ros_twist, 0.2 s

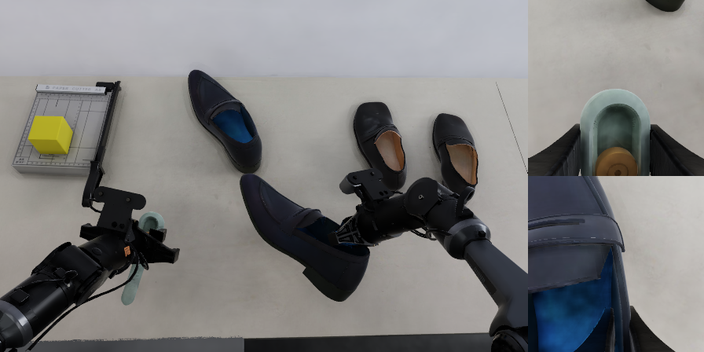R 251 -176 118, 10 48 -87, 37 -83 -42, 7. L 258 173 145, 55 -21 -81, -31 -95 4, 42. Camera -11 3 859, 47 -5 -88, -4 -100 4

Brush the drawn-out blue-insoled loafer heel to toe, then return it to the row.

right_twist: {linear: {x: 0.036, y: -0.067, z: 0.107}, angular: {x: -0.34, y: -0.35, z: -0.38}}
right_gripper: {position: 0.000}
left_twist: {linear: {x: 0.000, y: 0.000, z: 0.000}, angular: {x: 0.00, y: 0.00, z: 0.00}}
left_gripper: {position: 0.000}
